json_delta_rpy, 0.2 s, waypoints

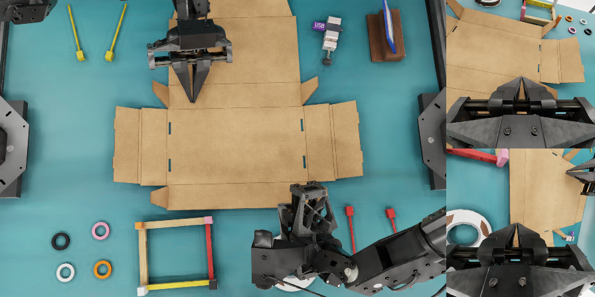R -125 -100 56, 47 34 -82, 87 1 50, 0. L 96 60 34, -79 -2 -61, -14 98 16, 0. Camera -166 4 766, 21 0 -98, -2 -100 0

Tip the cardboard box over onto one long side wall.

{"right": {"position": {"x": 0.0, "y": 0.0, "z": 0.2}, "rotation": {"roll": -0.1, "pitch": 0.0, "yaw": 0.0}}, "left": {"position": {"x": 10.2, "y": -6.5, "z": 10.0}, "rotation": {"roll": -4.8, "pitch": 2.2, "yaw": -0.7}}}
